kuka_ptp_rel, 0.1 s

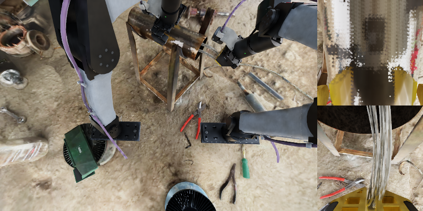R joints -8 81 49 -43 -28 -62, 281 -192 405, 28 44 -85, 84 -54 1, 4. L joints -34 120 107 -66 -15 -92, 395 9 447, 31 10 -94, 82 -52 22, 90. Camera -44 -6 851, 28 10 -95, 3 -100 -9

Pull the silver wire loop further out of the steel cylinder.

R: PTP_REL {A1 -0.10, A2 0.15, A3 0.08, A4 -0.03, A5 -0.33, A6 -0.36}
R: GRIP(0.0)
L: PTP_REL {A1 -0.02, A2 0.04, A3 0.06, A4 -0.04, A5 0.00, A6 -0.02}
L: GRIP(83.0)
